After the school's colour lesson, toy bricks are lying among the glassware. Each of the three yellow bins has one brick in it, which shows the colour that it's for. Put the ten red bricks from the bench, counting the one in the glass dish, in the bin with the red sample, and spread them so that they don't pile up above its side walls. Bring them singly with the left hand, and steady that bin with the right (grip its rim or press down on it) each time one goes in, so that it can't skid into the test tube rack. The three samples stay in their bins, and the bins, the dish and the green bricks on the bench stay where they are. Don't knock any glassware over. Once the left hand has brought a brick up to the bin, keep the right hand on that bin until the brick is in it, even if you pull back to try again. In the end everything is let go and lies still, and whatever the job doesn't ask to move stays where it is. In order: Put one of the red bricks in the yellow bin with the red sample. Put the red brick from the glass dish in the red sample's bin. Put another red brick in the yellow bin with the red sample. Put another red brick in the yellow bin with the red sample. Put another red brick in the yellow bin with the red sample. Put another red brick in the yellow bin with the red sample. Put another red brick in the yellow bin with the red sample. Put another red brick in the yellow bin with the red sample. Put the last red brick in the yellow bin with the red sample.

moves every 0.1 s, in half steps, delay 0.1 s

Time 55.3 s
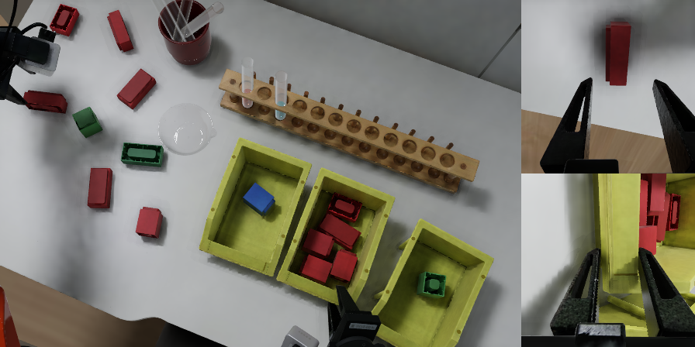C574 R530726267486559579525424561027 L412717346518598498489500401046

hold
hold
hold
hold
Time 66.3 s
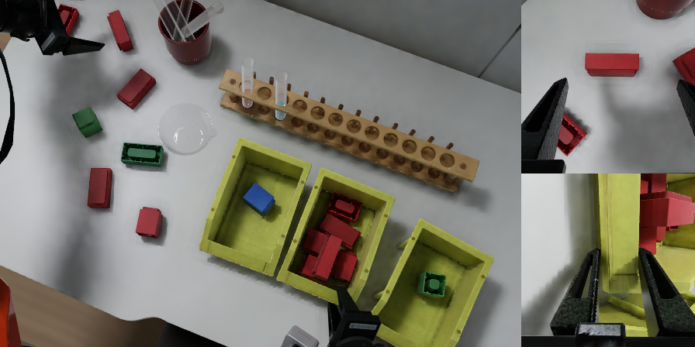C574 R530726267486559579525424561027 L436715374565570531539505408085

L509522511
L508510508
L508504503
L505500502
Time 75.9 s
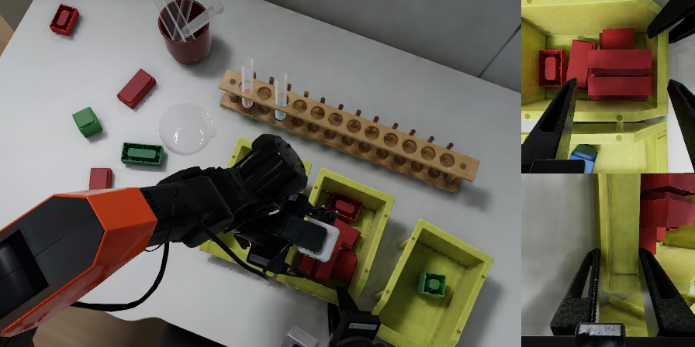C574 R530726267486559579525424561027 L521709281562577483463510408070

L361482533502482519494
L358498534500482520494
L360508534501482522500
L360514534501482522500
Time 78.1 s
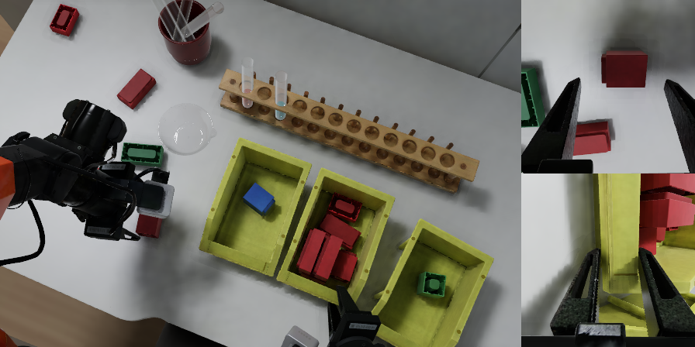C574 R530726267486559579525424561027 L459723296535594496485501401065

L506540493
L504530494
L504522494
L503512497500500500466
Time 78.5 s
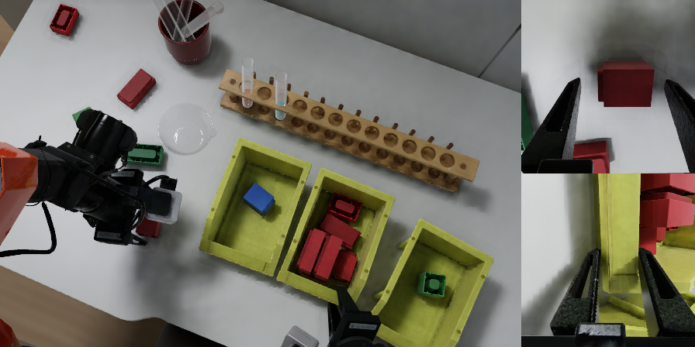C574 R530726267486559579525424561027 L460730295534594495485500401065

L501504497500500500466
L499500498500500500479
L500500500500500500491
L500500500500500500490
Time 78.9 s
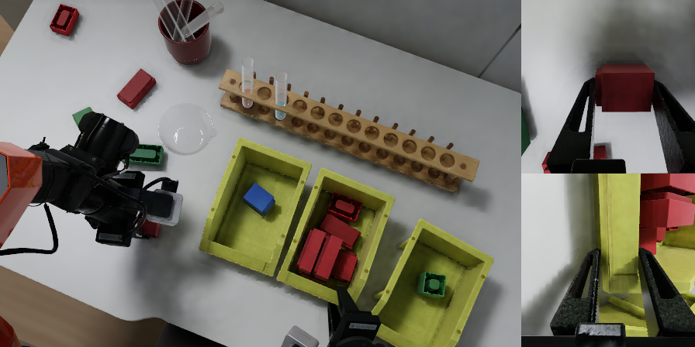C574 R530726267486559579525424561027 L460731295534594495485500401041

L500500500500500500490
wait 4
L500480504502500499490
L500460509505500498490
L500424509505500498490
L498398510505502498490
L539388500505508498490
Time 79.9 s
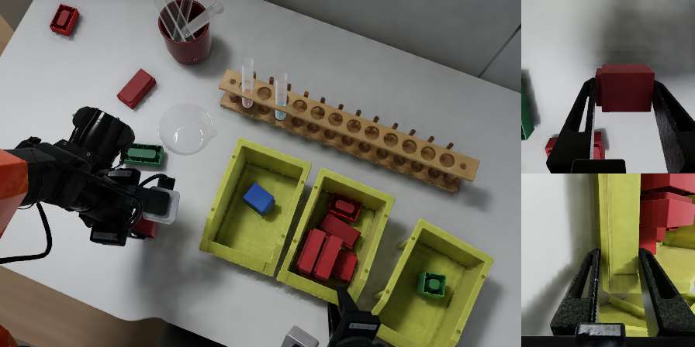C574 R530726267486559579525424561027 L459723294533594493485498401041

L581388490505510498490
L627414477503516497490
L646442468503518497490
L658470463504520498490
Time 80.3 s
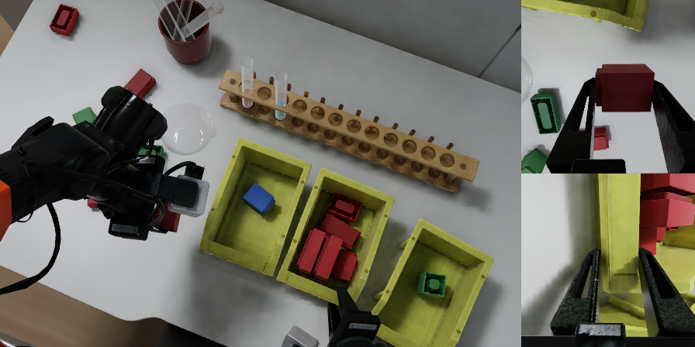C574 R530726267486559579525424561027 L474705292534594494482500402041

L661486457500520500490
L662500457500520500490
L661510457500518500490
L654522458498516501490
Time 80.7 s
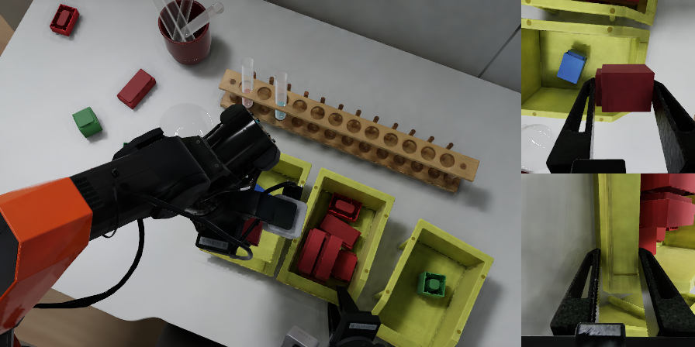C574 R530726267486559579525424561027 L504700286535593492472502404041

L647528461498516501490
L613534470499512503490
L588536476499510503490
L556534484498506505490
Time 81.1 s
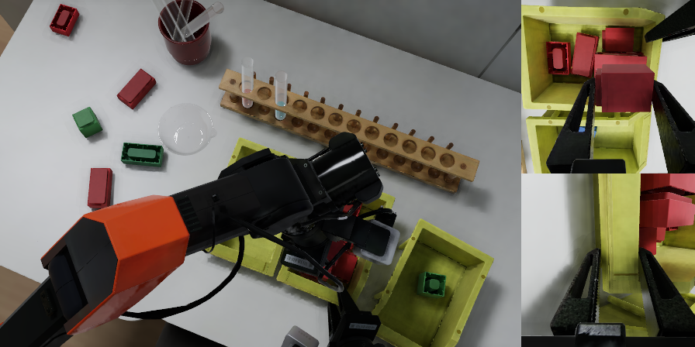C574 R530726267486559579525424561027 L528702279535593489464502407041

L542526490
L524522494499502503490
L514516496
L507508497
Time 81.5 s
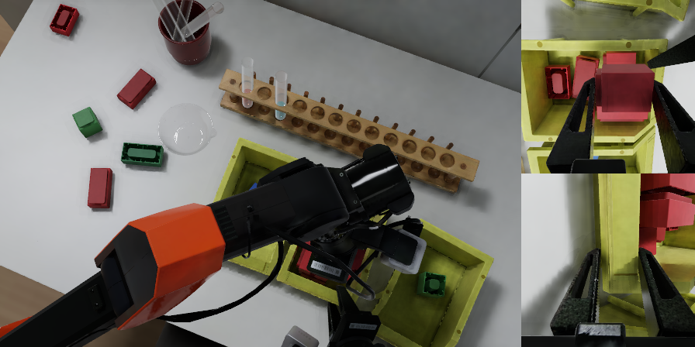C574 R530726267486559579525424561027 L535706278533593488463501407041

L504502498
hold
hold
hold
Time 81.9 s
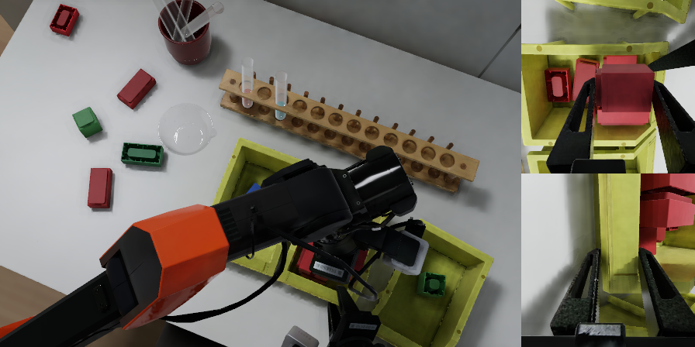C574 R530726267486559579525424561027 L535707278533593487463501407041

L499508498
L499518498
L497534499
L497540499
L497530499
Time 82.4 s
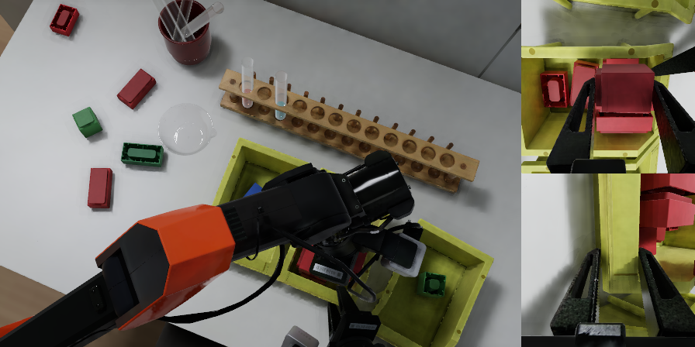C574 R530726267486559579524424561027 L536711278533593487463501407041

L497524499
L500520500501500502490
L498520501
L500520500
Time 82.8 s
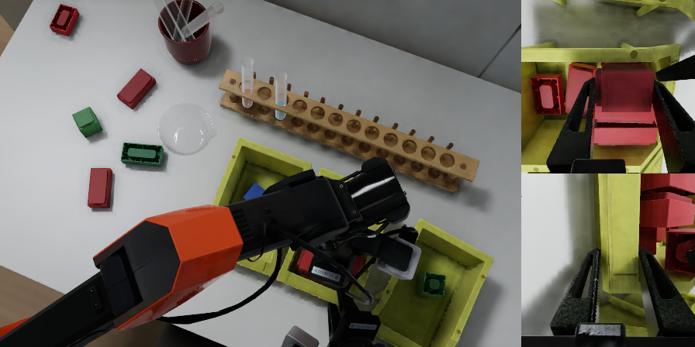C574 R530726267486559579524424561027 L535716278533594488463501407041

L500522500
L500516500
L498514501
L496516502
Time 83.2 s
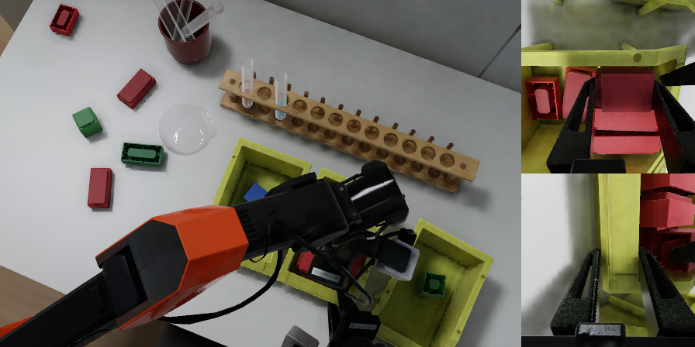C574 R530726267486559579524424561027 L536719278532594488463500407041

L496516502
L496508502499502503514
L498502501500502500507
hold
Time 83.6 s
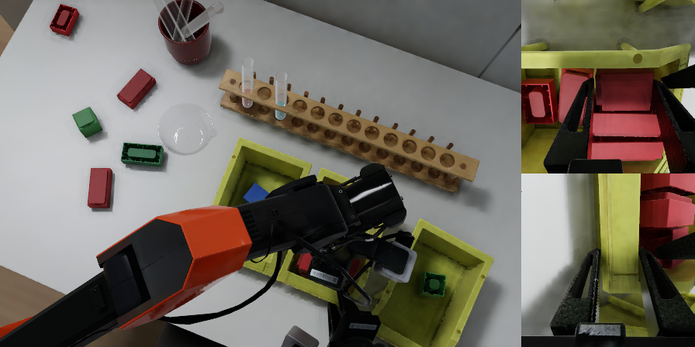C574 R530726267486559579524424561027 L535721277531594487462500407047

hold
hold
hold
hold
hold
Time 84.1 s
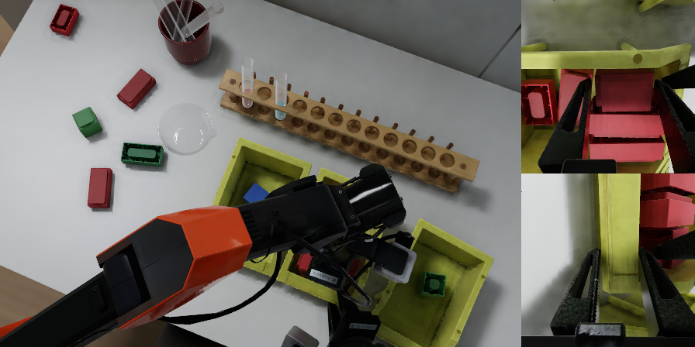C574 R530726267486559579524424561027 L535722277531594487462500408048

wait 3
L501484502
L503468501
L502424504502496495500
L500392504503492492500
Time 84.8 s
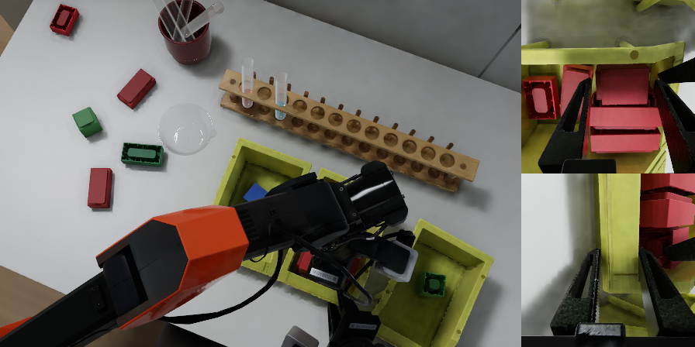C574 R530726267486559579524424561027 L535718277531594487462500408048

L473398512504478489500
L451422522505466487500
L410458524501454493500
L394470527502446495500
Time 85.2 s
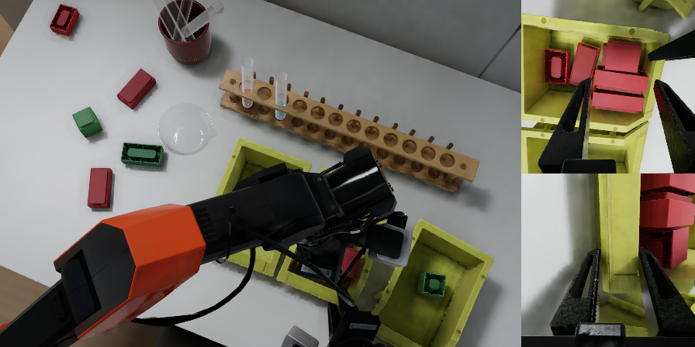C574 R530726267486559579524424561027 L529704280537593494478503402048

L376478531502438495500
L363482532501432493500
L352492537502426495506
L350498538502424495506
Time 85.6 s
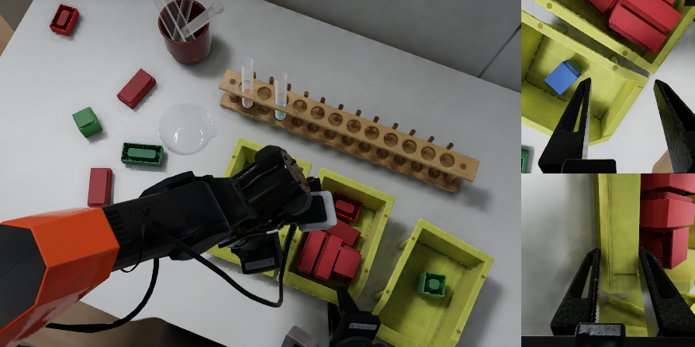C574 R530726267486559579524424561027 L506704286538592511522502403049

L350504538502426495500
L350508538503424497500
L351514539503422497500
L354518541501424497500
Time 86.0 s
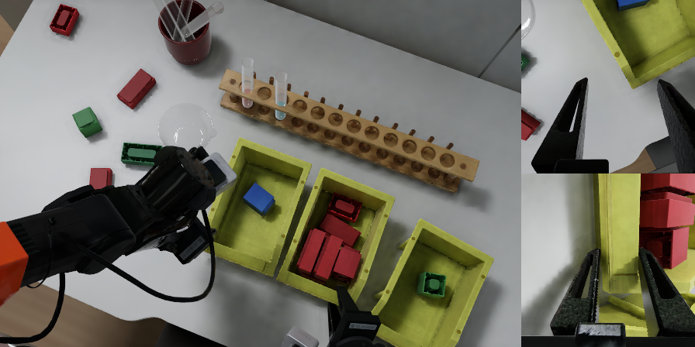C574 R530726267486559579524424561027 L479706293529591529568502427053

L354526541501424497500
L357532542500422500500
L374538536500432500500
L393538534500440500500
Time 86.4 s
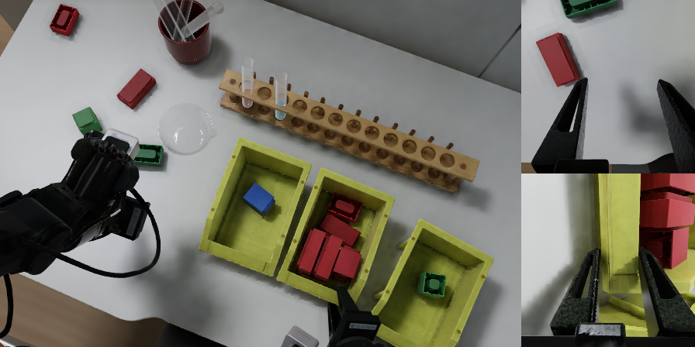C574 R530726267486559579524424561027 L453712301513591540595501468053

L424540525500454500500
L447540519498466501500
L472532510497480499500
L486522504498488501500
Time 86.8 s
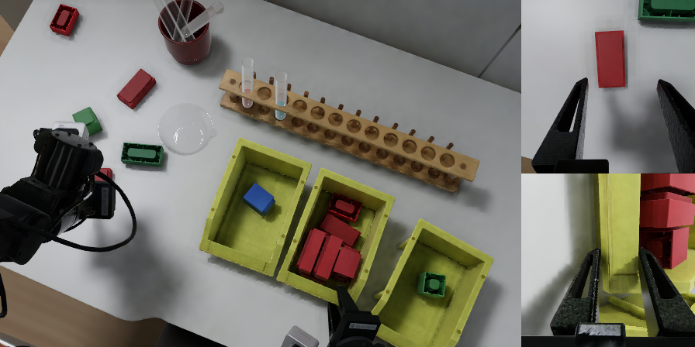C574 R530726267486559579524424561027 L440718306502590543600500495053

L494512501498494501500
L497506499
hold
hold
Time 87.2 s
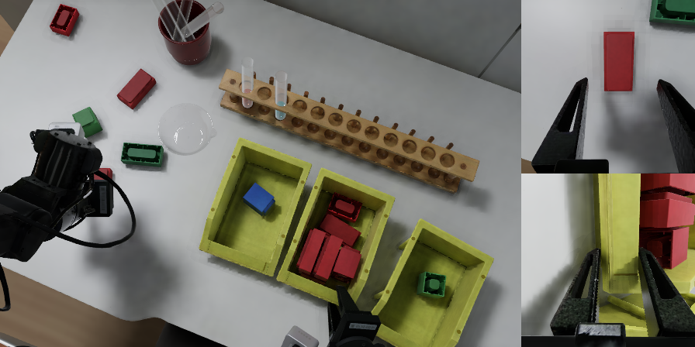C574 R530726267486559579524424561027 L438720306500590543600500499053

hold
L500520504
L500536511
L498550510
L497556508
L498552505
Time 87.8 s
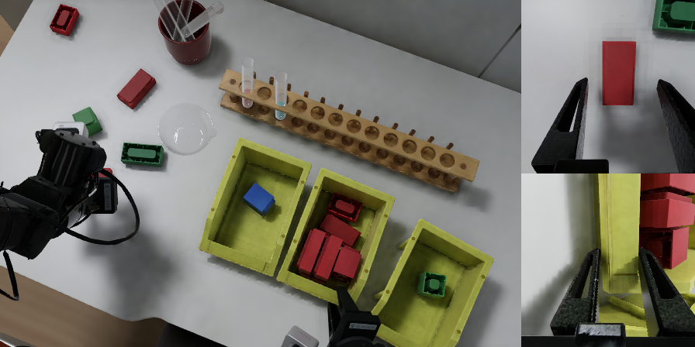C574 R530726267486559579524424561027 L439725309501590544600499500053

L497546503
L498532501
L497524499
L499514498498502501465
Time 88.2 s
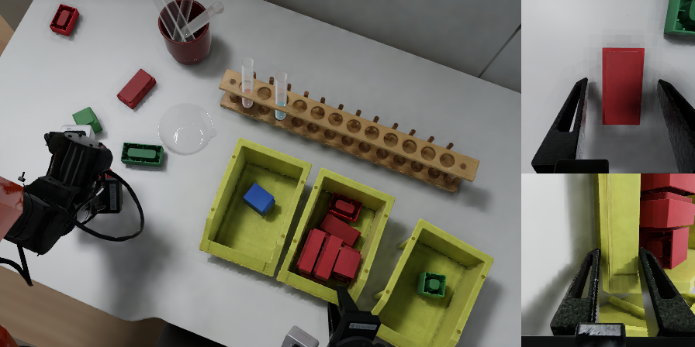C574 R530726267486559579524424561027 L439732310500590543600500500053

L499508498498502501465
L499502498498502501477
L500500500500502500489
L500500500500502500489
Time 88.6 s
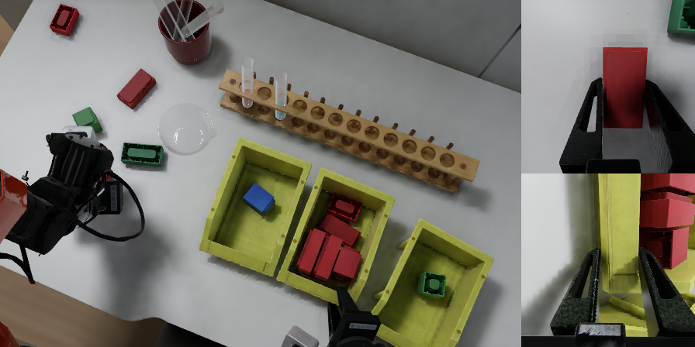C574 R530726267486559579524424561027 L438733310500590543600500499031

L500500500500500500489
hold
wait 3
L502478504504500498490
L505454507507500497490
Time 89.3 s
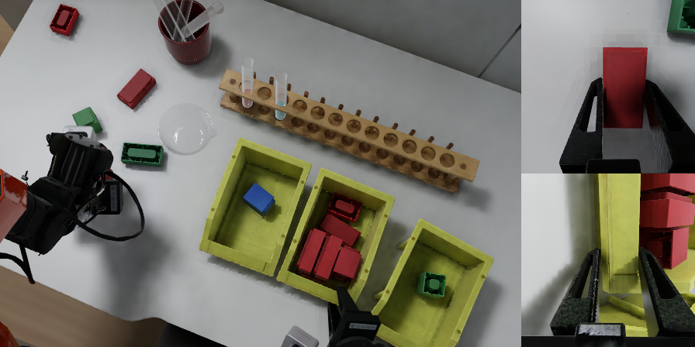C574 R530726267486559579524424561027 L438733310500591542600500499031

L508424503507502497490
L513404499507504497490
L561406490506508499490
L611416488504514500490
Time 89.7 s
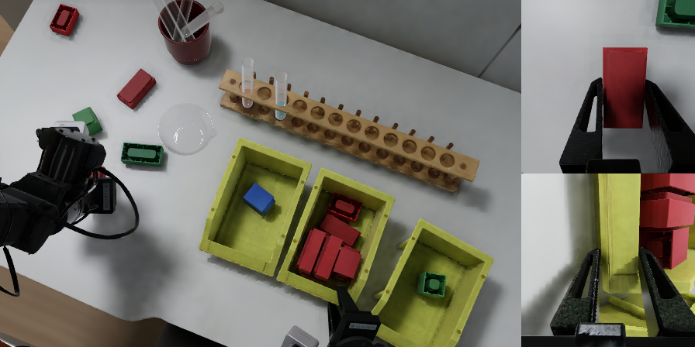C574 R530726267486559579524424561027 L439722308499591542600501499031

L653438485504524500490
L665456482504526500490
L669474478503526503490
L669482476502524504490
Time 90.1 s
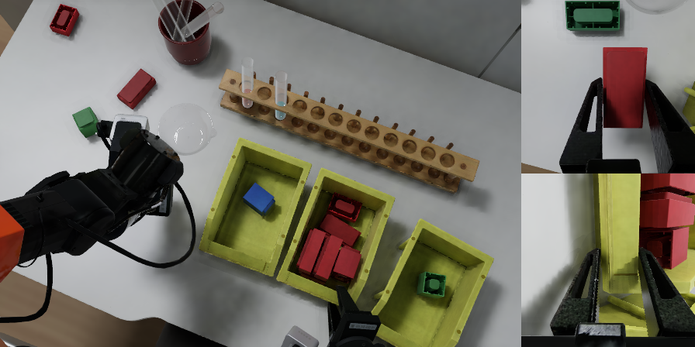C574 R530726267486559579524424561027 L465710306504590544599501489031

L669490476500524504490
L668496478500522504490
L664502480502520505490
L661508479502520505490
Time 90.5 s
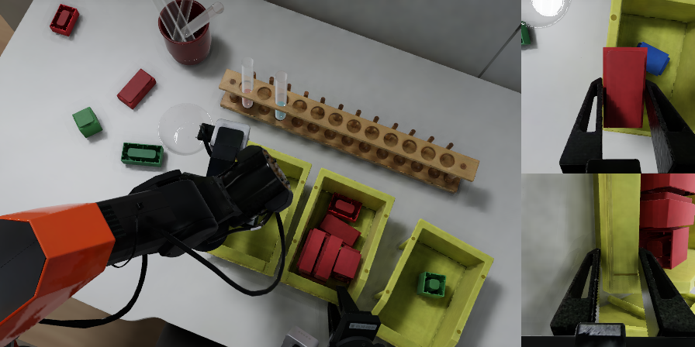C574 R530726267486559579524424561027 L495706302508589545597503476031

L644514480500518504490
L628518483500514504490
L597522488502510504490
L577524490502508504490
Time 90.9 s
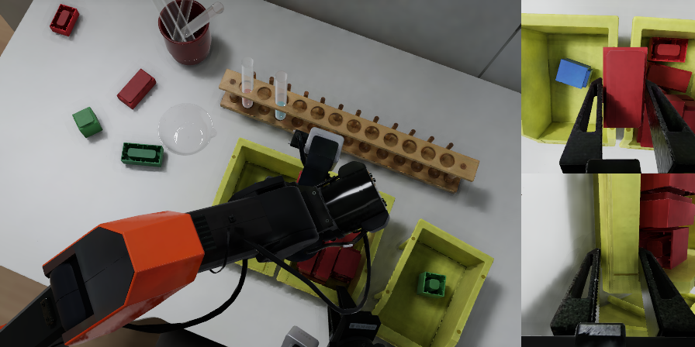C574 R530726267486559579524424561027 L520705300512589545594505466031

L549524492500506504490
L537520495
L520516496
L514510498501502502490
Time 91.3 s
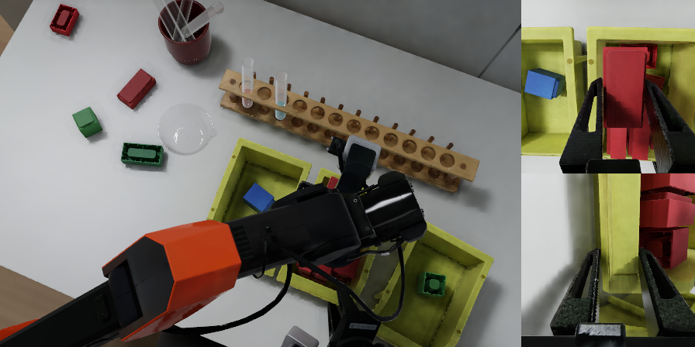C574 R530726267486559579524424561027 L529708298512589544593506463031

L506506499
L504502500
hold
hold
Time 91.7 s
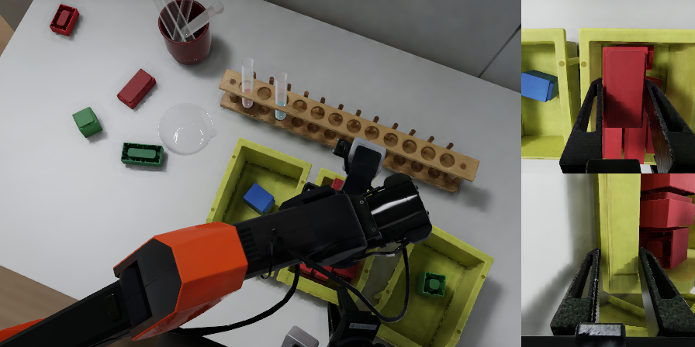C574 R530726267486559579524424561027 L530709298511589544593507463031

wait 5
L500510500
L500522500499502503490
L497538499
L498550501497502503490
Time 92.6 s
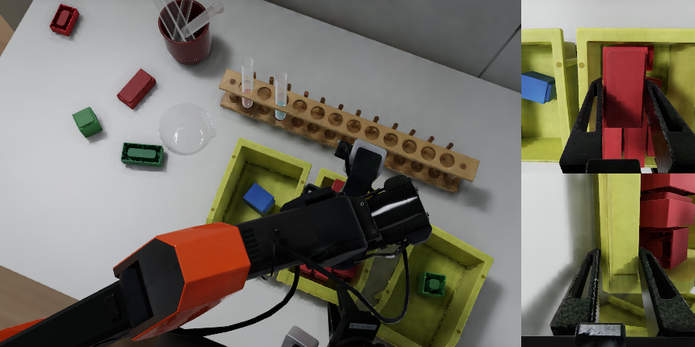C574 R530726267486559579524424561027 L531711298511589545592507462031

L494538501
L496532502
L499532503499498503490
L497534503
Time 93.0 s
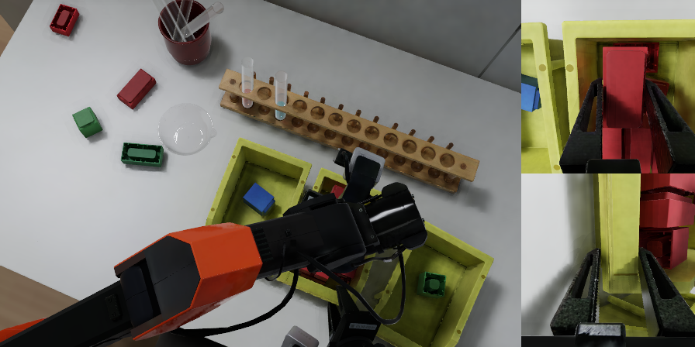C574 R530726267486559579524424561027 L531718298510589544592509461031

L497532503497498503490
L495526504
L495518504
L497516503
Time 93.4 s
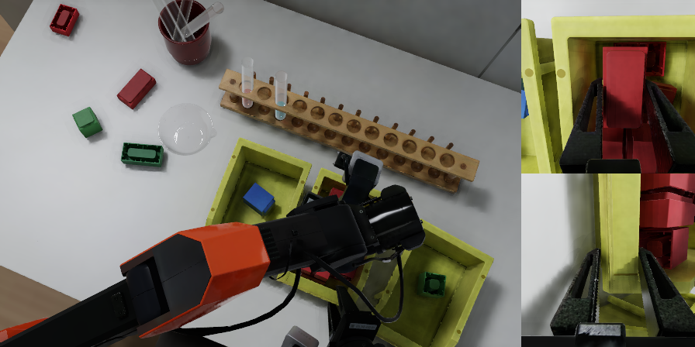C574 R530726267486559579524424561027 L530723298508590544592510461031

L499516503498500501490
L499518503
L503512501498500501514
L505506498498500501507
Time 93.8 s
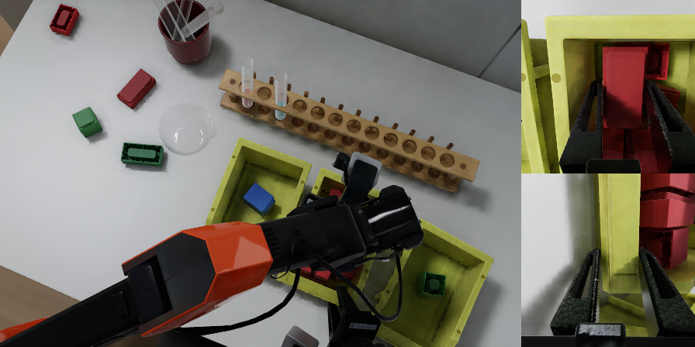C574 R530726267486559579524424561027 L530725298508590543592510461032

L505502498
hold
hold
hold
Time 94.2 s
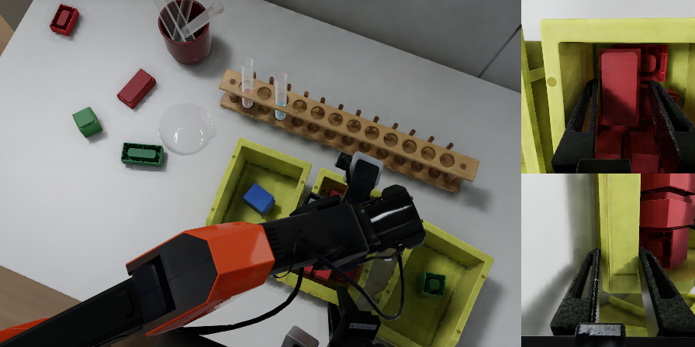C574 R530726267486559579524424561027 L531725299508590543592511461038

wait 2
L500484500
L502466499501500497500
L504428500503500492500
L503396501507498486500
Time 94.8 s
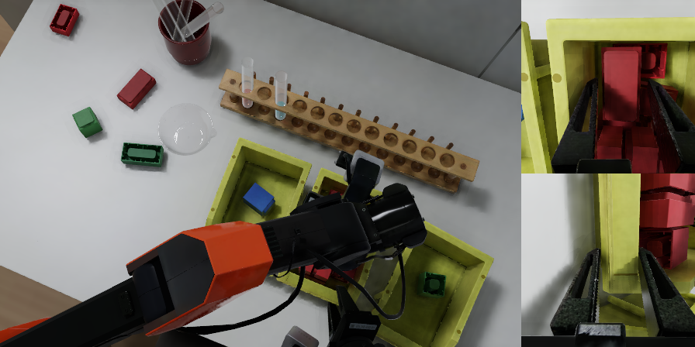C574 R530726267486559579524424561027 L531722298507590543592511461038

L471370513505498487500
L435362520499498494500
L402392541500498496500
L391426561503496492500
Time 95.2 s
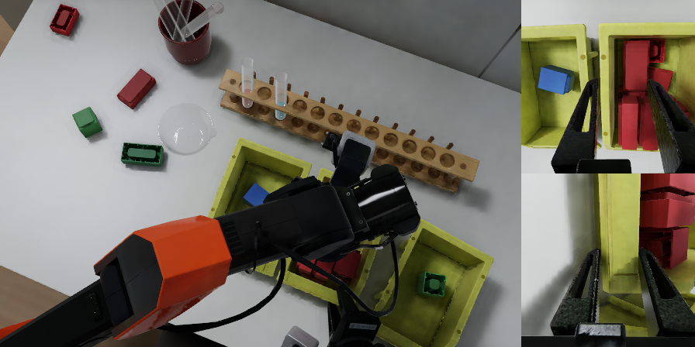C574 R530726267486559579524424561027 L524703300511590543592507461038

L369466571500494496500
L361484577501492497500
L358496585502492499505
L360504584500492500505
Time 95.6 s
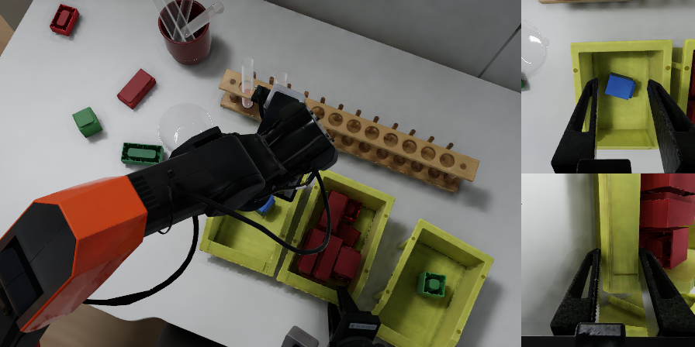C574 R530726267486559579524424561027 L502699313512590543592506461038

L362510587499492498515
L362516587497492499513
L361520590497490499508
L362524589499490498500
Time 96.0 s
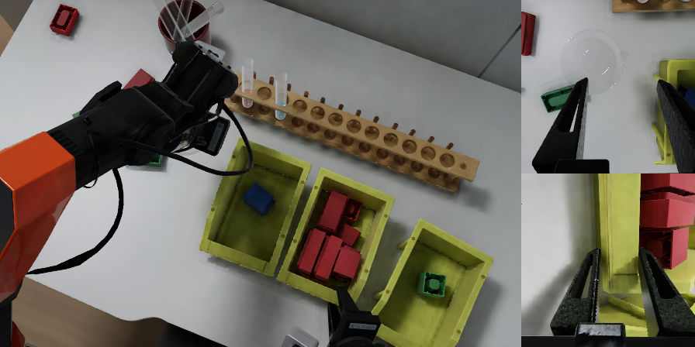C574 R530726267486559579524424561027 L478702328512590541592505462053

L364524593499490498500
L364522593499490498500
L365528595499490498500
L367530594499492498500
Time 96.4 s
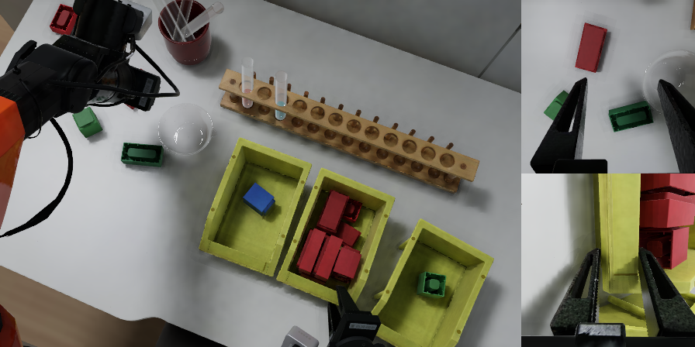C574 R530726267486559579524424561027 L455706345513590541593503463054

L368538593497492499500
L371542594497492499500
L377548594497492497500
L384552593495492498500
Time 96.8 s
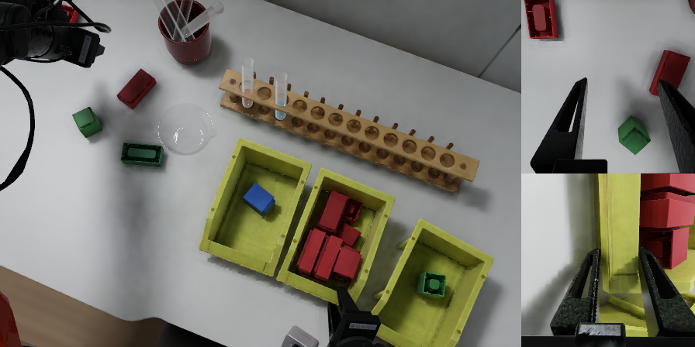C574 R530726267486559579524424561027 L432710363514590542594502465054

L410552575496494500500
L436550559496496500500
L465542535
L484532529
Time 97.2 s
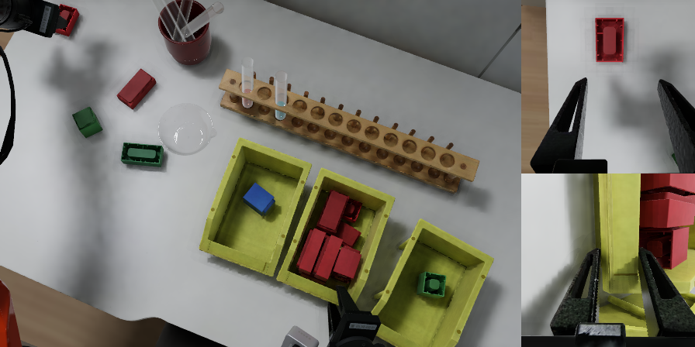C574 R530726267486559579524424561027 L417716376513590541595501469054

L495524513
L499514507
L499506503
hold
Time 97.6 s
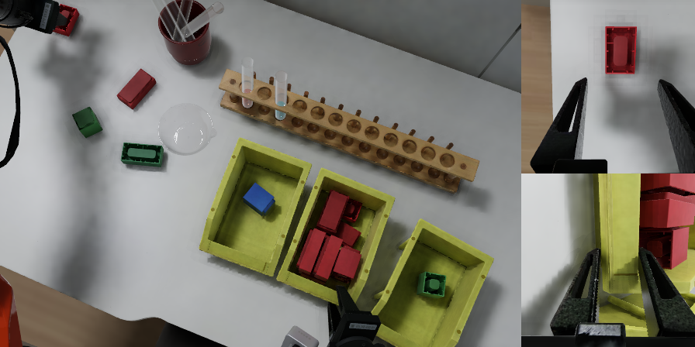C574 R530726267486559579524424561027 L416719379513591540595500469054

hold
hold
hold
L504520505
L509538509
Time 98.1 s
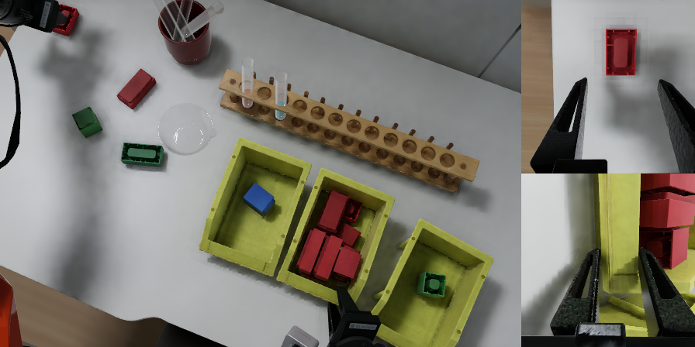C574 R530726267486559579524424561027 L416719379513591540595501468054

L510552509
L510558509
L508550508
L504542509
